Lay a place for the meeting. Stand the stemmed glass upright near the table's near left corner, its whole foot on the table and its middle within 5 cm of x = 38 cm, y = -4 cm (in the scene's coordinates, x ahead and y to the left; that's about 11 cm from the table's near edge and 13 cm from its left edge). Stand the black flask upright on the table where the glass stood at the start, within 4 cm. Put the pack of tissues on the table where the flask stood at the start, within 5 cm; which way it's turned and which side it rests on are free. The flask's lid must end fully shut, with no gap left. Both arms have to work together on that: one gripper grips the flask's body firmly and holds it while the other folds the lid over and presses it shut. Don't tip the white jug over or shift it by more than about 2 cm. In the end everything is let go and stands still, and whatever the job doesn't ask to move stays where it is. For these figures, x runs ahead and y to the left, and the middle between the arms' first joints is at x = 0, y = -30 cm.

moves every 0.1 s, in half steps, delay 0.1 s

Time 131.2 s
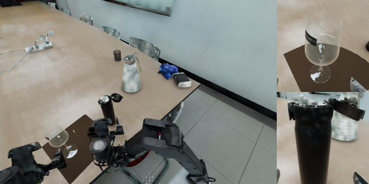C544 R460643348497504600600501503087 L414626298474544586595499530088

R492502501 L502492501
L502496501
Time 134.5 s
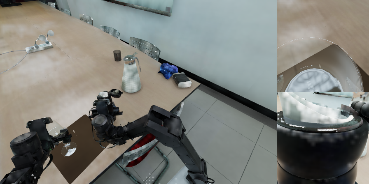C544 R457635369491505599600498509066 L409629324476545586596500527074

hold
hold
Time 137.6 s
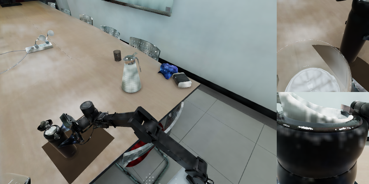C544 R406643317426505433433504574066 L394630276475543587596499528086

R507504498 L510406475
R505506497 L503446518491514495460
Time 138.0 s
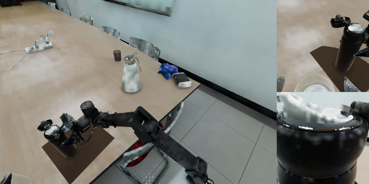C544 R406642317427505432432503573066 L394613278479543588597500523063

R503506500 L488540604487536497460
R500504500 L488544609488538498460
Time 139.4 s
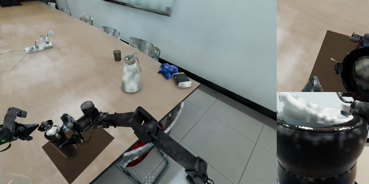C544 R407643317428504431431502573066 L384631332530558576593500463000

L508508496
L505506497
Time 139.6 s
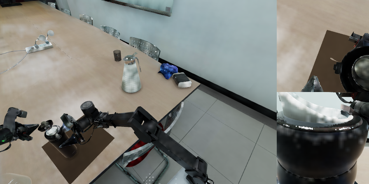C544 R407643317428504431431502573066 L384632332530558575593499463000

hold
L503496500
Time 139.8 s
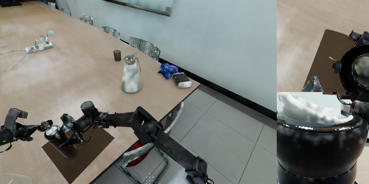C544 R407643317428504431431502573066 L384633332531559575593498463000

hold
hold
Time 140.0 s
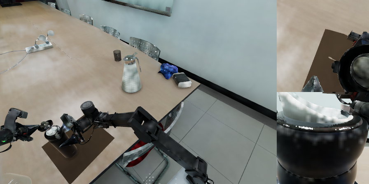C544 R407643317428504431431502573066 L384632331531559575593498463000

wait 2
L522522502
L542542503
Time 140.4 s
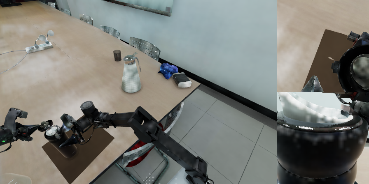C544 R407643317428504431431502573066 L385634331532559574593497463000

L548506498
L539462488506496505500
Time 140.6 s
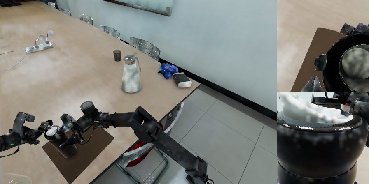C544 R407643317428504431431502573066 L391639330534560573592495461000

L515428491506496505500
L503416503506498502500
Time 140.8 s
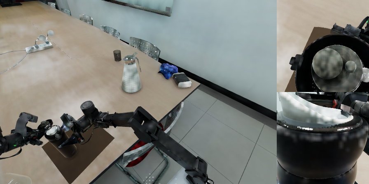C544 R407643317427504431431502573066 L393636329532560573593497463000

L514416501
R502504494 L525426495
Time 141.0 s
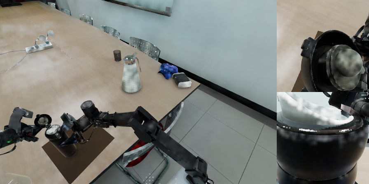C544 R407643318427504432432501573066 L393627329530559575593500463000

R501502496 L540442483
L546452475
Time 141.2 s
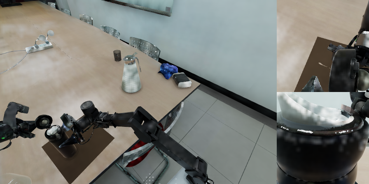C544 R407643317428505431431502573066 L395619328530558576593500463000

L553464466
R499500504 L557474462
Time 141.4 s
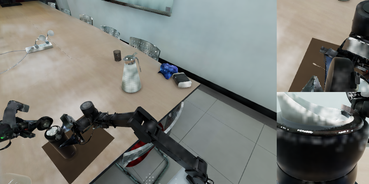C544 R407643316428504431431502572066 L399616326531559575593498462000

R501500506 L552498465
R499500504 L541516469
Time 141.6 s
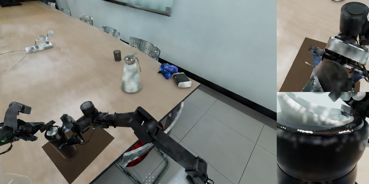C544 R407643316428504430430502572066 L406614322533559574592497461000

R499500504 L520532482
R499500504 L506534492
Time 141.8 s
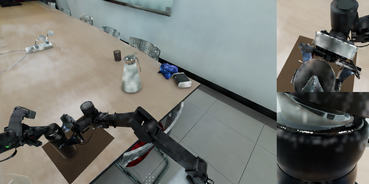C544 R407643316428504431431502572066 L410617318533559574592497461000

R499502504 L497530500
L494526501
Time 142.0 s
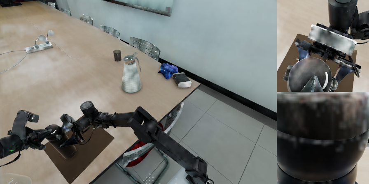C544 R407643317428504431431502572066 L411619318533558575592498461000

L494524501
L494522498493494502500
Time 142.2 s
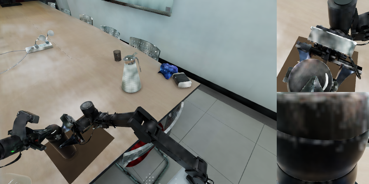C544 R407643317428504431431502572066 L411619318533556576592499461000

L493522496492494501500
L493524496492494501500
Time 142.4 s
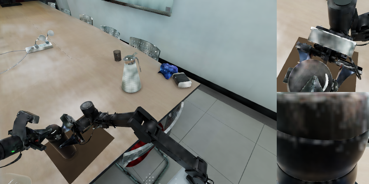C544 R407643317428504431431502572066 L411619318533555577592500461000

L492496494492494501500
L490468490492494501500
L493448489494496501500
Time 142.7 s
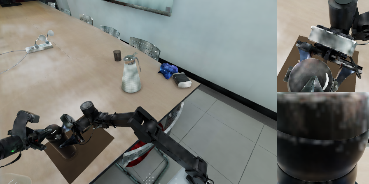C544 R407643317428504431431502572066 L411618318532557575592499462000

L495438491
L495466493
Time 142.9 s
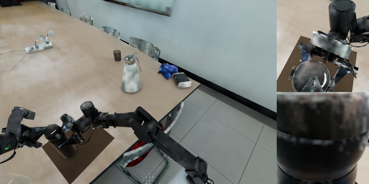C544 R406643317427505431431502573066 L410612317531558575593499463000

L495492496
L497502500
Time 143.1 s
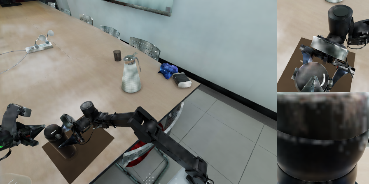C544 R406643317427505431431502573066 L410610316531558575593499463000

L496498502
L496496502
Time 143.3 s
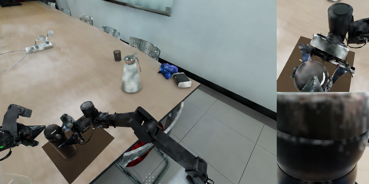C544 R406643317427505431431502573066 L410610316531559575593498463000

L496496502
hold
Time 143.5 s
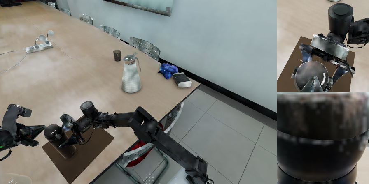C544 R406643317427505431431502573066 L410610316531559575593498463000

hold
hold
